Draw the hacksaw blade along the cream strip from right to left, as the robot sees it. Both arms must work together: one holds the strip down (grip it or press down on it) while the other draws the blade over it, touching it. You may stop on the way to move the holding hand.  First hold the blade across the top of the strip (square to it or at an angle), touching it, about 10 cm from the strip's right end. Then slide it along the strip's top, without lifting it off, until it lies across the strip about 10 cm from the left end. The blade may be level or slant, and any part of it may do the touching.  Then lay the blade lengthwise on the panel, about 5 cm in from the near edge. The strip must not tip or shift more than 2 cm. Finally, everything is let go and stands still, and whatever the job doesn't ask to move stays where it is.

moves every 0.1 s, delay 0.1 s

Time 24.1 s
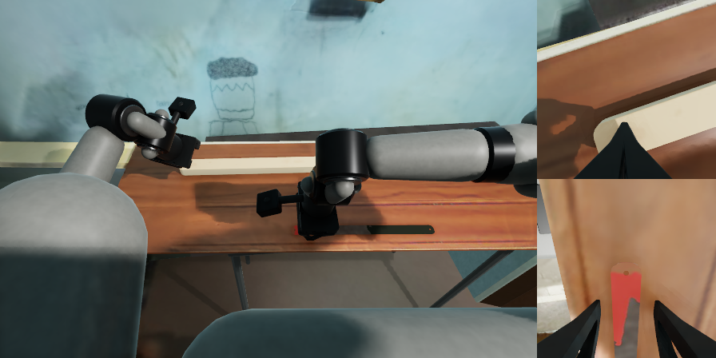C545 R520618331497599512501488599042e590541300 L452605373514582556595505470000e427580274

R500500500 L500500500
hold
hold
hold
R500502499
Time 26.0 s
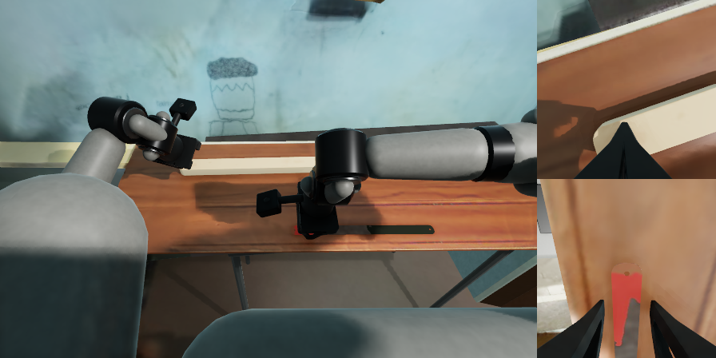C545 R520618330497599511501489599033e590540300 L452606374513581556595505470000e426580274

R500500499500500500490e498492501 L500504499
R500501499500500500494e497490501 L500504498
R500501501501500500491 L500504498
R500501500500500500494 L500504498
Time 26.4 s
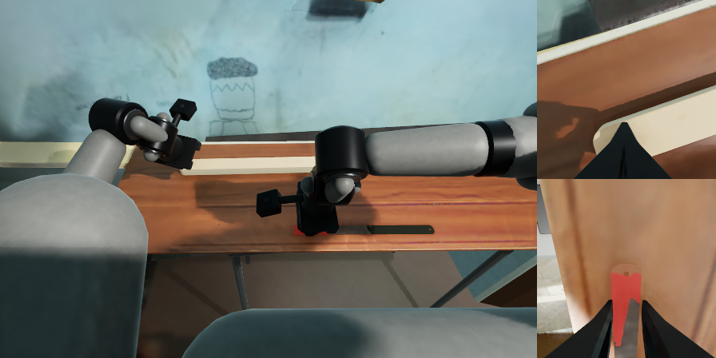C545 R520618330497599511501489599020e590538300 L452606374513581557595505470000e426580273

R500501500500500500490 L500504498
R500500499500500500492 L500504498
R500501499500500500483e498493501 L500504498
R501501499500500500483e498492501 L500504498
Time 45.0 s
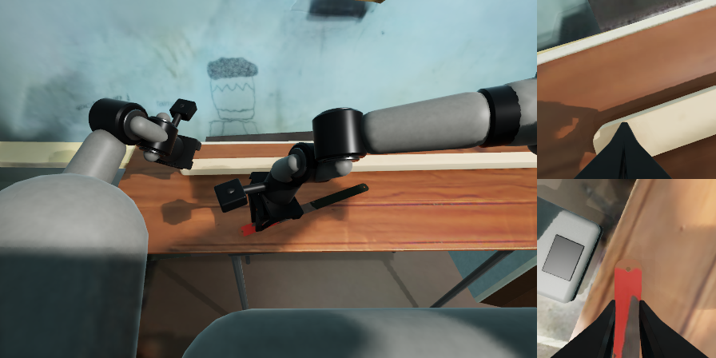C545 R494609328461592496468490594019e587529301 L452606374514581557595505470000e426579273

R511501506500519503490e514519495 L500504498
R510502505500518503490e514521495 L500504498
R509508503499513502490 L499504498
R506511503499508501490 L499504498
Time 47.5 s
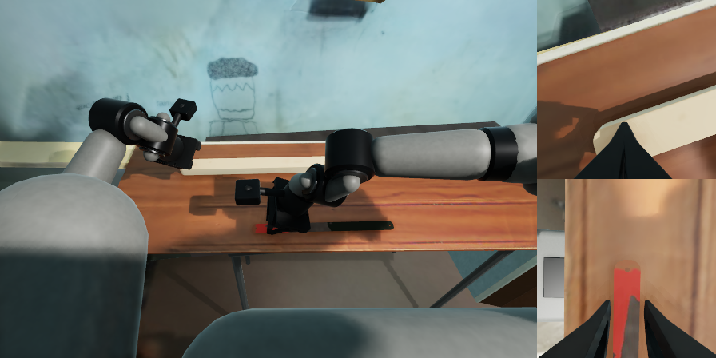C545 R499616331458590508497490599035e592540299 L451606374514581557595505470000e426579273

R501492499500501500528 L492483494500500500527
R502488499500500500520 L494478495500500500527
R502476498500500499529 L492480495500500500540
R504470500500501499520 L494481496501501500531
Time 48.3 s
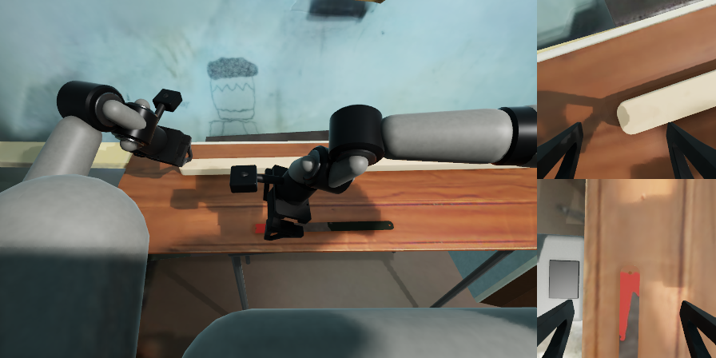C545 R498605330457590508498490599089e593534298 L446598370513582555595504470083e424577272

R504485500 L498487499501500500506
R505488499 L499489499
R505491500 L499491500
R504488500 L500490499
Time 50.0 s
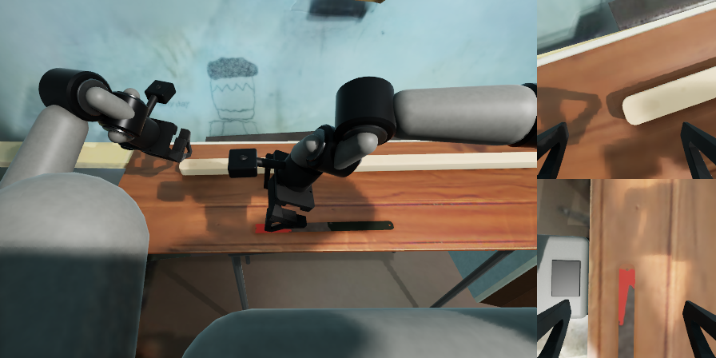C545 R499598329457590508498490599090e594530297 L445594369514582555595504470088e422575273

R501497500 L499496501
R501498500 L500496501
L500496501
L499496501
L500496501
L500496501
L500496501
L500496501
L500496501
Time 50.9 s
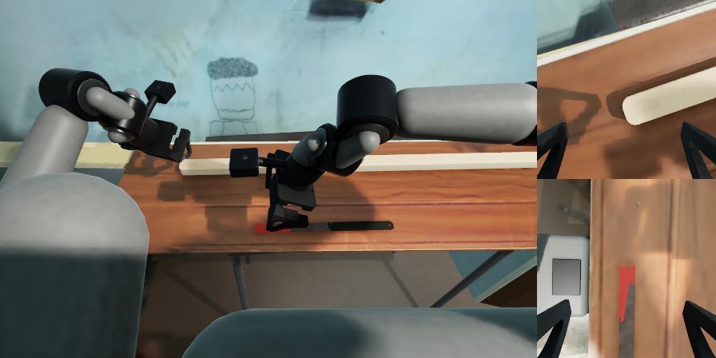C545 R499597329458590508498490599090e594530297 L445594369514582555595504470088e422575273

L500496501
L500497500
L500498500
hold
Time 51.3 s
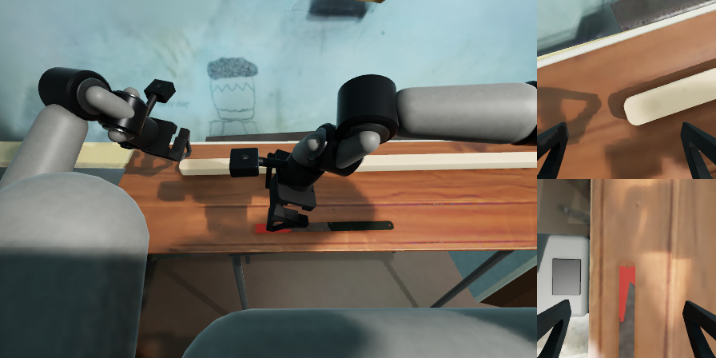C545 R499597329458590508498490599090e594530297 L445594369513582555595505470088e422575273

hold
hold
hold
hold
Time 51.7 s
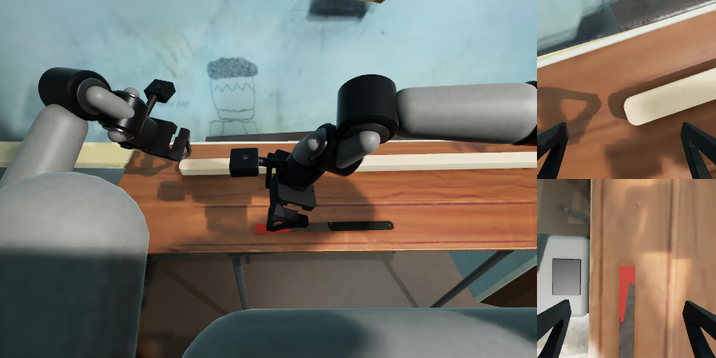C545 R499597329458590508498490599090e594530297 L445594369513582555595504470088e422575273

hold
hold
hold
hold
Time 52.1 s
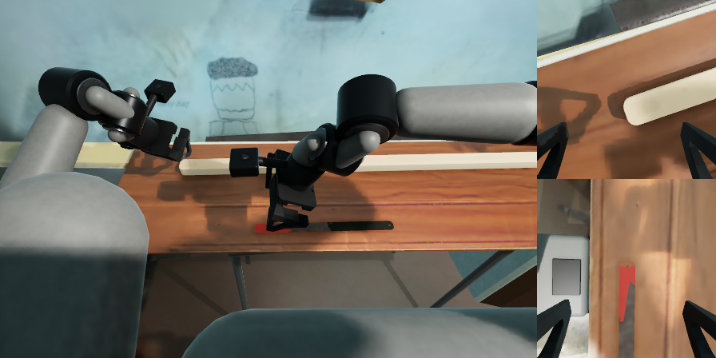C545 R499597329458590508498490599090e594530297 L445594369514582555595504470088e422575273

hold
hold
hold
hold
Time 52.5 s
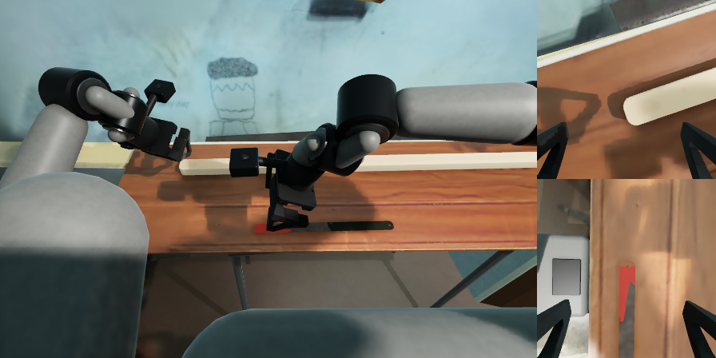C545 R499597329458590508498490599090e594530297 L445594369514582555595504470088e422575273

done
